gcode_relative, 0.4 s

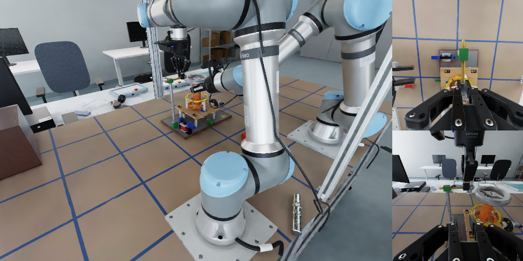R 432 117 265, 91 0 -41, 1 -100 3, 29. L 563 102 288, 1 -1 -100, 100 4 0, 14. Camera -235 641 579, 66 -52 -54, -63 -78 -1

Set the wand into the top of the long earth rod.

T1 G91 G1 X0.0 Y0.0 Z0.0 A0.0 B0.0 C0.0 S28.5
T2 G91 G1 X-0.1 Y1.6 Z-0.7 A0.0 B0.0 C0.0 S0.3
